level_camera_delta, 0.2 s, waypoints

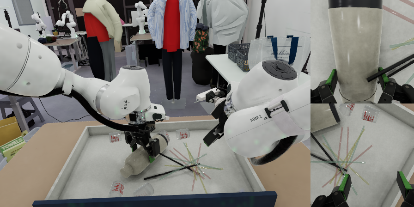R 179 427 578, -19 84 50, 80 -17 58, 81. L -78 514 594, 0 100 0, 79 0 -61, 73. Camera 556, -3 45 89, 100 7 0

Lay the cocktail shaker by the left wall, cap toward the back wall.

L497497500500500500460
